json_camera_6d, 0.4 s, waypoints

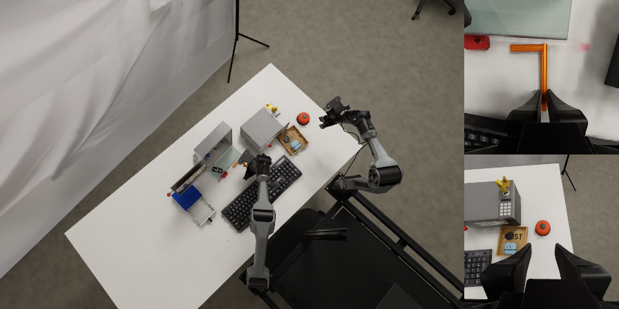R 440 -182 1335, -31 -15 94, 80 -58 17, 39. L 97 73 1459, -17 19 97, 62 -74 26, 9. Camera 1434, -1 -28 -96
{"right": {"position": [0.440, -0.182, 1.335], "rotation": [-0.516, -0.802, -0.301, 0.798, -0.578, 0.172], "gripper": 0.039}, "left": {"position": [0.097, 0.073, 1.459], "rotation": [-0.762, -0.647, -0.005, 0.625, -0.738, 0.256], "gripper": 0.009}}

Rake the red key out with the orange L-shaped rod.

{"right": {"position": [0.440, -0.182, 1.335], "rotation": [-0.517, -0.801, -0.301, 0.798, -0.579, 0.170], "gripper": 0.040}, "left": {"position": [0.115, 0.066, 1.459], "rotation": [-0.752, -0.660, 0.004, 0.645, -0.734, 0.214], "gripper": 0.000}}
